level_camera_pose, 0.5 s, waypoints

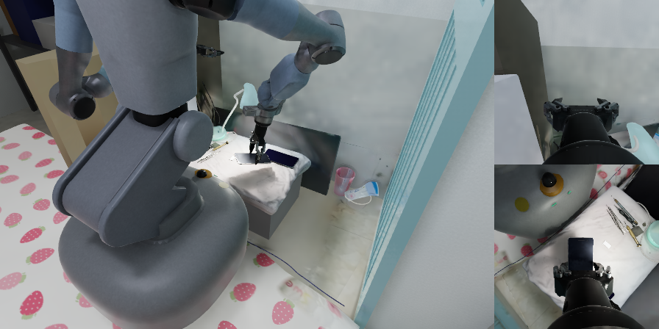R 32 765 993, -19 98 -6, -28 0 96, 77. L -135 409 1311, 63 24 74, 76 0 -65, 104. Camera 905, 0 63 78, 100 -1 0
R508691498481598494472500596077 L466602578563524574576500435104

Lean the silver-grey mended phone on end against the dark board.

R515690503471596500502500600061
